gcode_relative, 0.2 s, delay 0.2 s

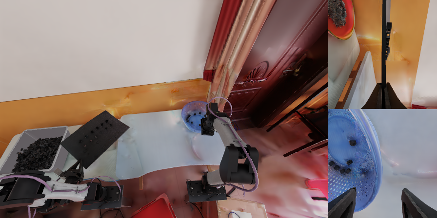R 311 -327 202, 28 -3 -96, -95 11 -28, 50. L 156 419 178, 100 -6 -8, 7 -9 99, 2. Camera -91 -40 944, 62 -4 -79, -6 -100 0

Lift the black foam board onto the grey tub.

T1 G91 G1 X0.0 Y0.0 Z0.0 A0.0 B0.0 C0.0 S49.9
T2 G91 G1 X-8.8 Y25.4 Z4.9 A0.6 B-0.1 C4.6 S0.0
